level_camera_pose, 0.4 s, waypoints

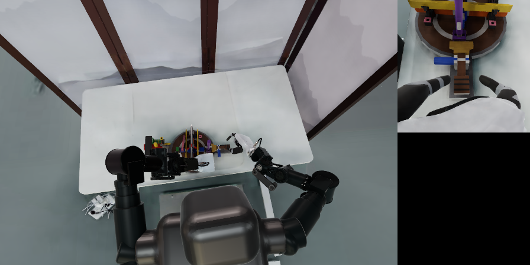R 127 1165 384, -73 68 -2, -5 -2 100, 37, tips -32 127 185, -37 179 193, -34 130 137, -57 133 135, -75 133 133. L 5 1132 249, -21 97 -12, 98 21 1, 7, tips 45 134 179, 51 159 186, 48 129 136, 70 130 131, 89 132 128. Camera 1244, -1 93 36, 100 2 0
R532791346427568498495498600037t500500500i500500500m500500500r500500500l500500500 L501783312479597488598521501007t500500500i500500500m500500500r500500500l500500500

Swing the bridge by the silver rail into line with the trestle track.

R532791346427568498495498600041t500501500i500499500 L500783315477597493597523500005
